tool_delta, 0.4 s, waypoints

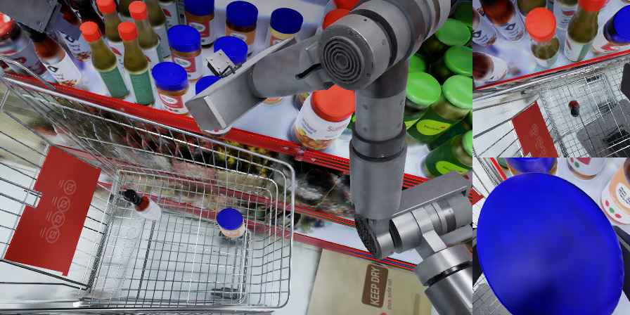R -11 426 320, -38 80 46, 75 -3 66, 57. L -247 327 364, 21 89 42, 88 2 -47, 80. Camera 562, 5 90 43, 100 -6 0

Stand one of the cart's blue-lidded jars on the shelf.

R509517509500500501494 L500500500500500500499
